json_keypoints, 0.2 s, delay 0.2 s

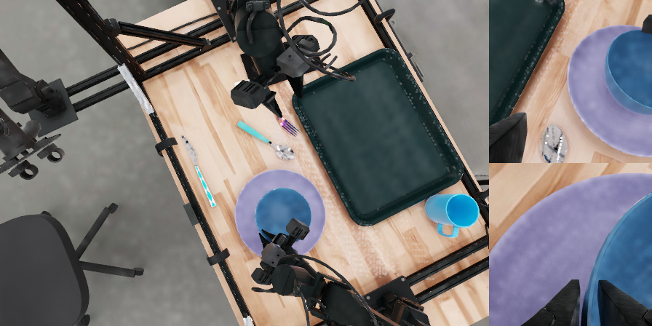R -224 -132 74, -25 69 -68, 87 47 17, 8. L -71 105 303, 12 -72 -69, -93 -32 17, 55. Camera -225 -14 832, 5 10 -99, 90 -44 0
{"right": {"points": [-194.4, -214.6, 156.0, -235.9, -138.8, 71.6, -211.9, -125.6, 76.2]}, "left": {"points": [-86.0, 191.5, 385.7, -106.4, 93.2, 309.9, -36.2, 117.7, 296.8]}}

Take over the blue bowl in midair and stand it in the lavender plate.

{"right": {"points": [-195.7, -214.3, 146.6, -233.7, -137.0, 62.5, -216.4, -127.5, 65.8]}, "left": {"points": [-85.9, 191.6, 385.5, -106.6, 93.2, 309.8, -35.8, 117.9, 296.6]}}
